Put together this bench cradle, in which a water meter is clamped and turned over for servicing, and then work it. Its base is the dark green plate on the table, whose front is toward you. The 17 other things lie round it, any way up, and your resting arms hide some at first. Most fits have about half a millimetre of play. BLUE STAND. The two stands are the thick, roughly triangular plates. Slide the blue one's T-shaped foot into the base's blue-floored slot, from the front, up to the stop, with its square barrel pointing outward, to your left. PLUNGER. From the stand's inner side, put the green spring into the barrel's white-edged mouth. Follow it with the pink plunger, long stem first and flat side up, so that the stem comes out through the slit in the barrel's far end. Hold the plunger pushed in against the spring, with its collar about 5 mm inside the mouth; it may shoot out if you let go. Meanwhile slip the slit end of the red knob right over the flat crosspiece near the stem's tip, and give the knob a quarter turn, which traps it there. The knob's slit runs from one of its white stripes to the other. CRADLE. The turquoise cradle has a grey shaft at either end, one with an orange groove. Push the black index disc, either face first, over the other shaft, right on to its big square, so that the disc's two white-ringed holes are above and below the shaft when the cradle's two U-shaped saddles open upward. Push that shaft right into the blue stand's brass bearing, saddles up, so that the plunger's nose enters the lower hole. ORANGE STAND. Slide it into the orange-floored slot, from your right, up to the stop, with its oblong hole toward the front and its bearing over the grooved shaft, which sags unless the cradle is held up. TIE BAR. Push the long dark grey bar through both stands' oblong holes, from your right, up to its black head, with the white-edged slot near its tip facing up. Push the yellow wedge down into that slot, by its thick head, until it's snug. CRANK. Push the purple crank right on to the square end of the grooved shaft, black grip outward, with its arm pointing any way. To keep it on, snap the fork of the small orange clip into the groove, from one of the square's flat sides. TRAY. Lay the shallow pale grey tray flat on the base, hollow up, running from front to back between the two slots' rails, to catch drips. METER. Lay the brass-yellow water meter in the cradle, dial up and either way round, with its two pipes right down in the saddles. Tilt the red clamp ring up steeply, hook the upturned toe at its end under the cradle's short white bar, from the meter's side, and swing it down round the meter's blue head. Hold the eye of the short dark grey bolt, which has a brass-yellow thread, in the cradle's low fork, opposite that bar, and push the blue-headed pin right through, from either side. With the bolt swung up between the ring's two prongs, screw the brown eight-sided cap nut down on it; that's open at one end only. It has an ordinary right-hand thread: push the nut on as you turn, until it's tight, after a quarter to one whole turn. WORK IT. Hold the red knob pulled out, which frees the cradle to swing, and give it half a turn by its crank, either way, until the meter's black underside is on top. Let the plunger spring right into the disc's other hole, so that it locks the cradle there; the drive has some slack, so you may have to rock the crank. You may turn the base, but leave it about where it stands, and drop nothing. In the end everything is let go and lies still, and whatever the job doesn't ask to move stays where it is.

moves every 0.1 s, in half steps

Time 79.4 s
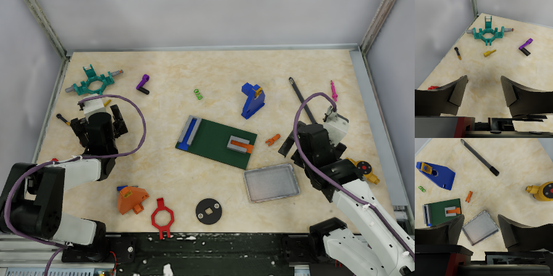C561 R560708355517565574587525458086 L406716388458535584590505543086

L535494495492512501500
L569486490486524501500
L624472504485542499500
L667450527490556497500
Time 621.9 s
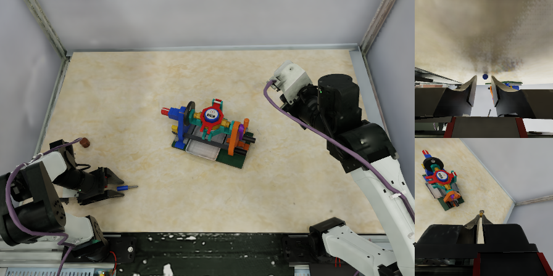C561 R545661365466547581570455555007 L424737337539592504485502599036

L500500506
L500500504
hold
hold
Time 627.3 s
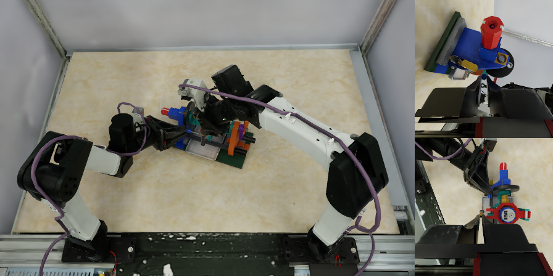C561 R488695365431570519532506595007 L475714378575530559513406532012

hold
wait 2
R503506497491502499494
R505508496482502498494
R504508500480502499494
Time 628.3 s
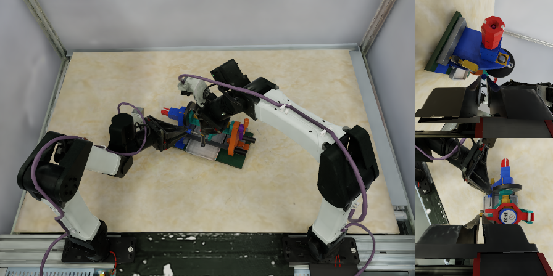C561 R488697367431572512532516593007 L475714378575530559513406532012

R509496512481500507494
R509496512485500506494
R511496511487500505494
R509494507497502503494
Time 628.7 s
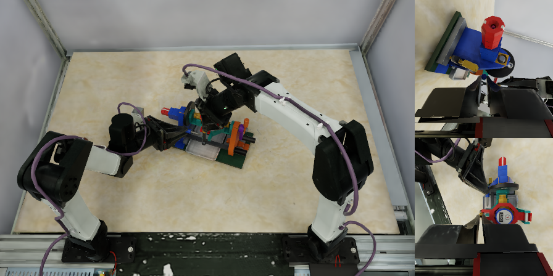C561 R489697369430571508533521592007 L475714378575530559513406532012

R507494502504502500494
R502492495510502498494
R504492494516502496494
R501492491520502497494
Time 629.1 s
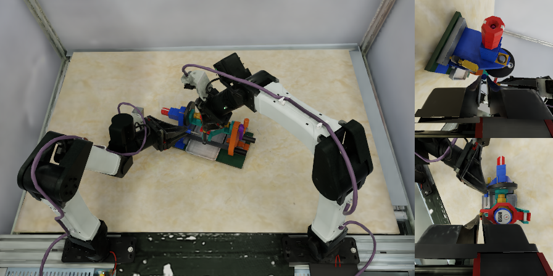C561 R489698369431572510533520592007 L475714378575530559513406532012

R503488490522502496494
R503484492521502498494
R503484492519502499494
R503488492515502501494
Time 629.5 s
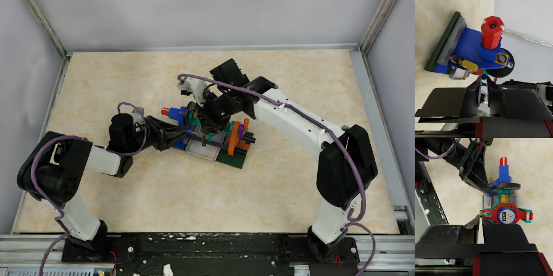C561 R488697367433573513533513593007 L475714378575530559513406532012

R505490496513502501494
R506490500511502502494
R508488503510502503494
R508488503507502502494
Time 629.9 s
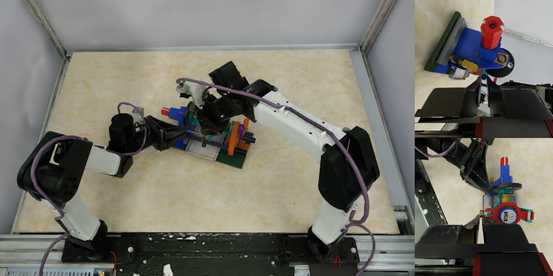C561 R488697366433573515533511594007 L475714378575530559513406532012

R507488502507502502494
R507488502507502502494
R505488502507502502494
R503492503
hold
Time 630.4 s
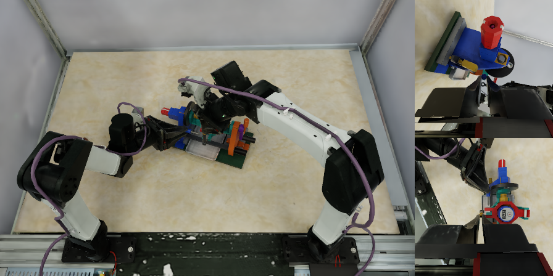C561 R489695366433572518534509594007 L475714378575530559513406532012

R501504502
R502506499
R500504500
hold
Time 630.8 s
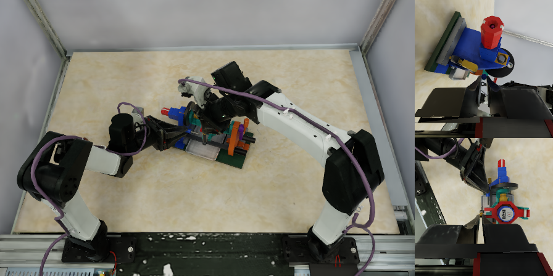C561 R489696366433572518534508594007 L475714378575530559513406532012

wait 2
R499502496504498499494
R496502495508496499494
R496502495508498499494
R496498495506498500494
R498490501
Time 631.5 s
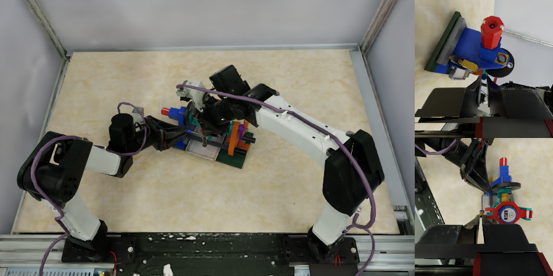C561 R489697366434573518533506594007 L475714378575530559513406532012

R499488503
R500490500
R500490500
R500490500
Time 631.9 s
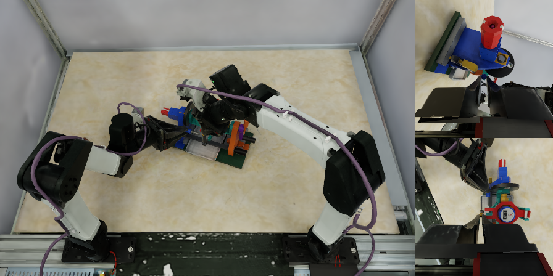C561 R489696366433572520533505594007 L475714378575530559513406532012

R499494498
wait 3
R501504502
R502504506
R502504506
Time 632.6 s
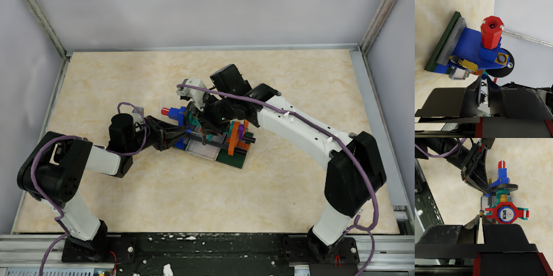C561 R489696366433572520533504594007 L475714378575530559513406532012

R501504504
R501504504
R501504504
R501504504
R501504504
R501504502
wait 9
R499502503
R500502506
R501500508
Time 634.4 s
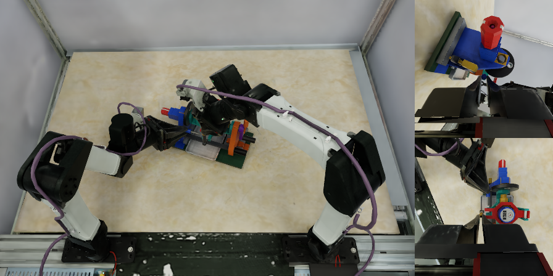C561 R489697366433572519533505594007 L475714378575530559513406532012

R501498508
R502494510
R502492512
R504490516
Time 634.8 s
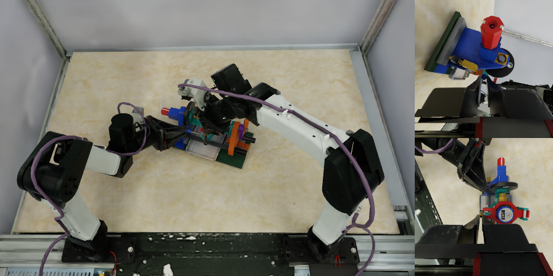C561 R490698367434572519533505594007 L475714378575530559513406532012

R503488518
R502486521
R504484526
R505484524
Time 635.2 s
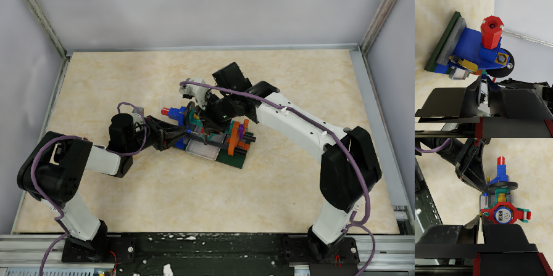C561 R490699368433572517532508594007 L475714378575530559513406532012

R503480520
R503478518506502500494
R503478518506502500494
R503478518506502500494
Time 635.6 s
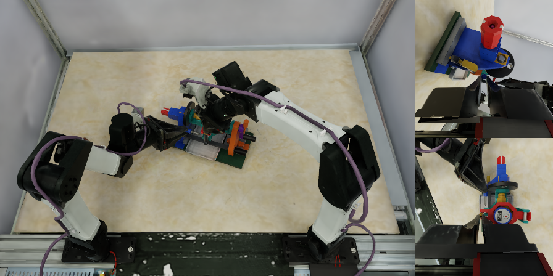C561 R490699368433572516532509594007 L475714378575530559513406532012

R505478518508502499494
R504480516509502501494
R504484516509502501494
R504488516509502501494
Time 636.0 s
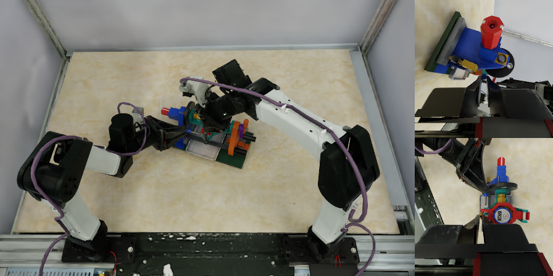C561 R490698368433572515531509595007 L475714378575530559513406532012

R504488516509502501494
R500500500500500500495
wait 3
R497498499504502500495
R496494500510504503495
R495496491510506503495
R494496485509506501495
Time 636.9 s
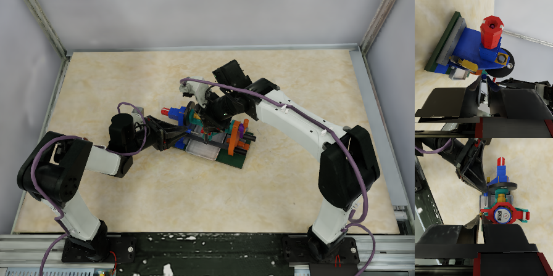C561 R490698368433572516531508595007 L475714378575530559513406532012

R494496483507506502495
R492498479505504502495
R493508464
R491514454493498503494
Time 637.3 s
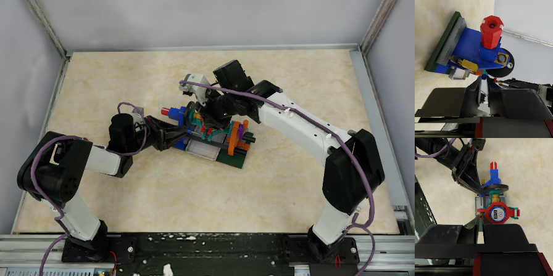C561 R491695371434571525535500594007 L475714378575530559513406532012

R488516447490496502494
R488518447487496501494
R489518449486496501494
R489520450486496501494
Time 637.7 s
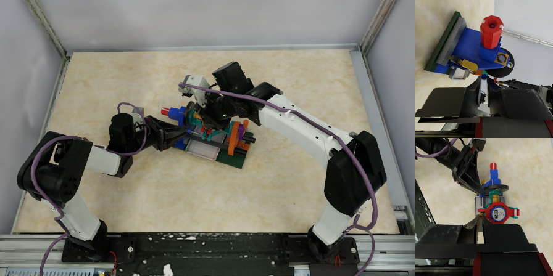C561 R490695370434571526535498594007 L475714378575530559513406532012

R489520450484496502494
R489520450484496502494
R489520450484496502494
R492516456486496503494
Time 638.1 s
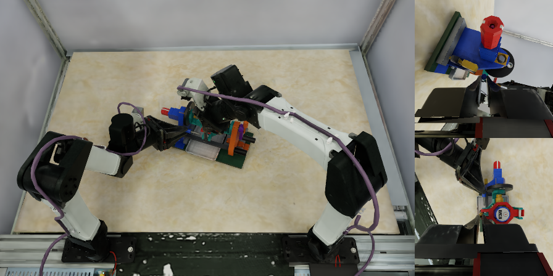C561 R489697367434571524534500594007 L475714378575530559513406532012

R495510470488496502494
R501504485493498503494
R500502494
R500502496
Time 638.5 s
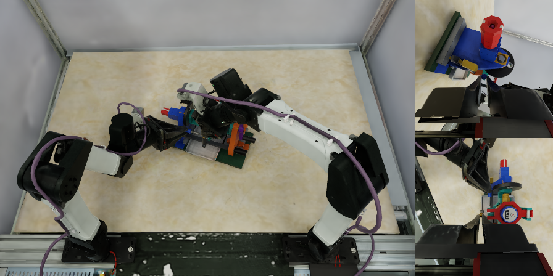C561 R489697364433571520533504594007 L475714378575530559513406532012

hold
hold
R503502501
R503502503
R503502503
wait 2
R500496500499500498494
R498490501499500496494
R500490506
R505490513
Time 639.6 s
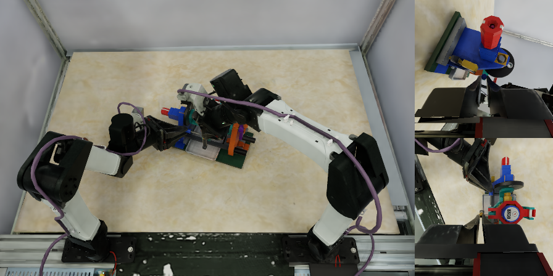C561 R489698364433572519533506594007 L475714378575530559513406532012

R505488518502502499494
R500490517
R499492515
R498492511
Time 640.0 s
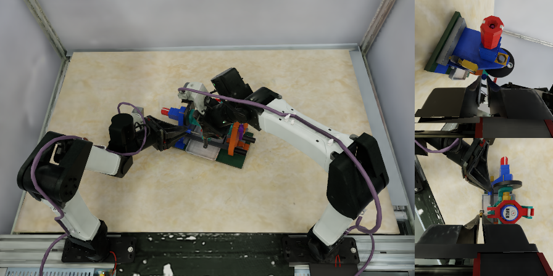C561 R489697364433572519533506594007 L475714378575530559513406532012

R496492512
R496492512
R496492512
R497492510
R497498508
R499508503
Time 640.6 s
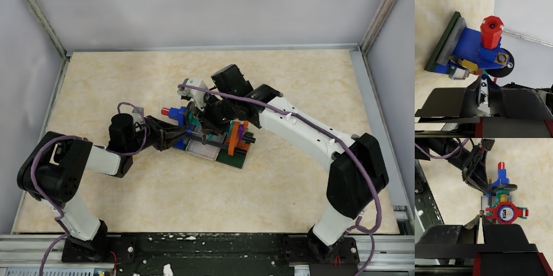C561 R489695366432571521533504594007 L475714378575530559513406532012

R500512500
R502508499
hold
hold
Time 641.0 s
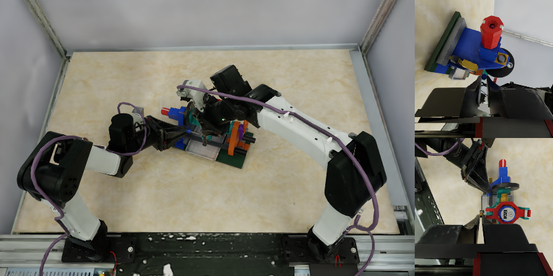C561 R489696366433572520533505594007 L475714378575530559513406532012

hold
hold
R500498504
R500498506
R500498506
R500498504
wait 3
R499502503
R500502504
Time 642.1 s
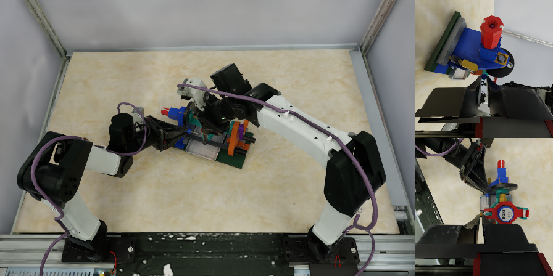C561 R489696366433572520533505594007 L475714378575530559513406532012

R500500506500498500494
R502500506
R503498507
R504500509
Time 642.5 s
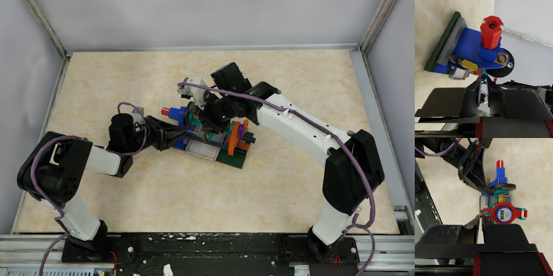C561 R489696367433572520533504594007 L475714378575530559513406532012

R505500513
R506500517
R506500517
R505500513
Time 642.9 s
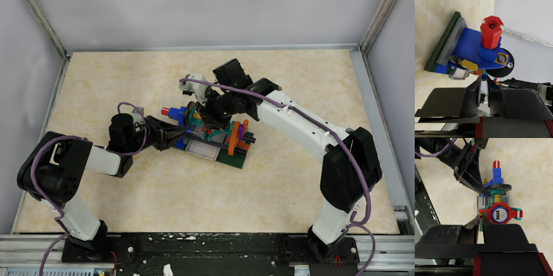C561 R490696370433572520533504594007 L475714378575530559513406532012

R503500507
hold
hold
R500500496
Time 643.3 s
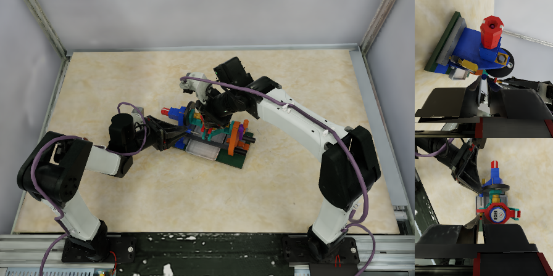C561 R491696371434572520533504594007 L475714378575530559513406532012

R500500496
hold
hold
hold
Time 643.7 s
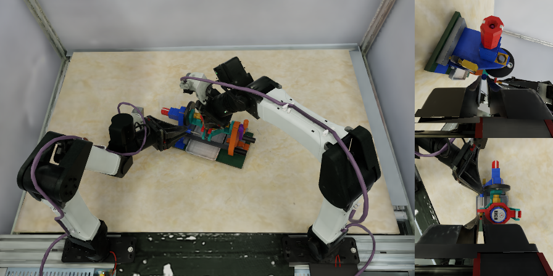C561 R490696371433572519532504595007 L475714378575530559513406532012

hold
hold
R501500497
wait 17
L504500499502498499490
L506498500506498498490
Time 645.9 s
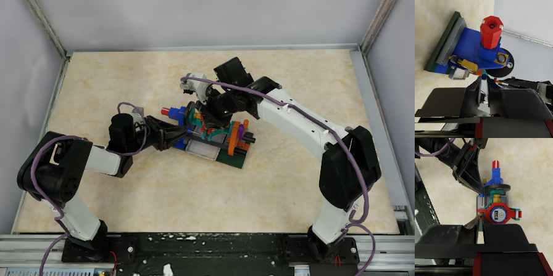C561 R491696371433572519532505595007 L475713378575529559513406531012

L507502497
L509510495
L506516493
L504518494
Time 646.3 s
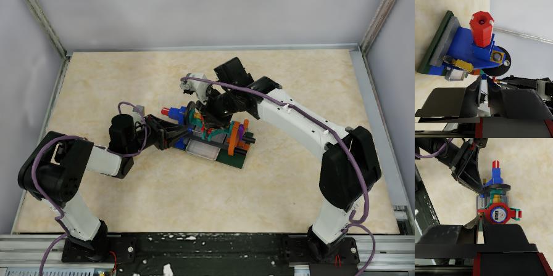C561 R491696371433572519532505595007 L476712378576526560512404527012

L500520496494496500490
L500520496492496501490
L500520496492496501490
L500520496492496501490
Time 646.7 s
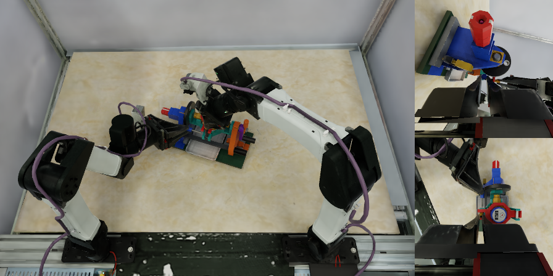C561 R491696371433572519532505595007 L476712378576526560511404527012

L500520496492498501490
L499518496494498500490
L499512498
L501504497
